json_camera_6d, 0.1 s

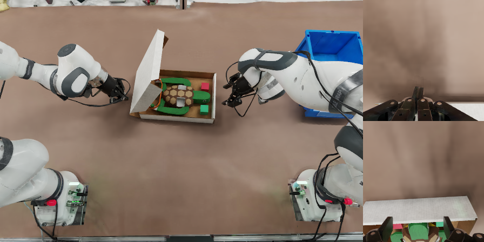R 191 -113 1063, -53 24 81, -12 93 -36, 76. L -260 -108 1103, 40 36 84, 8 -93 37, 0. Camera 1036, 0 -36 -93
{"right": {"position": [0.191, -0.113, 1.063], "rotation": [0.840, 0.290, 0.460, -0.124, 0.926, -0.357], "gripper": 0.076}, "left": {"position": [-0.260, -0.108, 1.103], "rotation": [-0.913, 0.083, 0.400, 0.076, -0.928, 0.366], "gripper": 0.000}}

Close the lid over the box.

{"right": {"position": [0.191, -0.113, 1.063], "rotation": [0.839, 0.290, 0.460, -0.124, 0.925, -0.359], "gripper": 0.075}, "left": {"position": [-0.255, -0.134, 1.116], "rotation": [-0.905, 0.089, 0.415, 0.068, -0.935, 0.348], "gripper": 0.000}}
